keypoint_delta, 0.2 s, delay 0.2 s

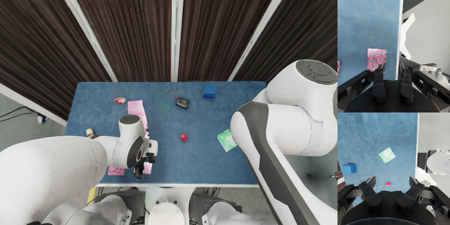R 254 576 177, -2 100 -3, -8 -3 -100, 85. L -139 826 53, 1 88 -47, 1 -47 -88, 38. Camera 888, -1 92 39, 100 1 0

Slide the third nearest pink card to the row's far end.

L480500555532497500511501506
